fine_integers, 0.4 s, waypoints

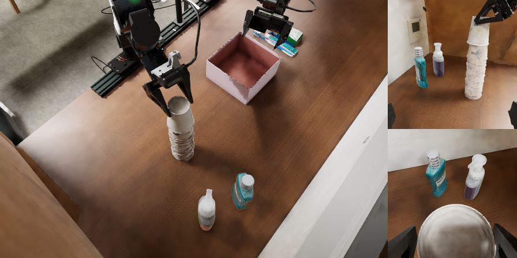R 401 -410 289, 78 -19 -59, -24 -97 0, 60. L 407 -68 249, 25 -97 -1, -97 -25 2, 95. Camera 665 -661 871, -30 35 -89, 76 65 0
40082,-41040,28871,26901,-3210,13591,6033,40728,-6825,24904,14116,-10700,13670,9540

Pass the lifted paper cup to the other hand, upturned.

40198,-39967,36258,27065,-2858,13649,5462,40738,-6807,24885,14126,-10695,13664,9540
